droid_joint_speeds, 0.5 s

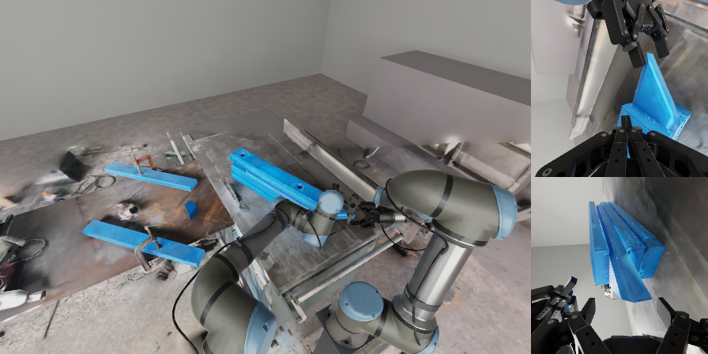R joints -145 -112 -115 -98 156 -54, 320 -634 126, 57 78 -25, -19 -16 -97, 88. L joints -153 -149 -40 -33 101 81, 384 -566 216, 48 -56 -67, -44 51 -74, 0. Camera -154 29 993, 67 -33 -66, -44 -90 0

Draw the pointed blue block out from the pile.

[0.06, -0.04, 0.00, 0.03, 0.07, 0.01, 0.14, 0.00, -0.02, 0.02, 0.00, 0.00, 0.00, 1.00]
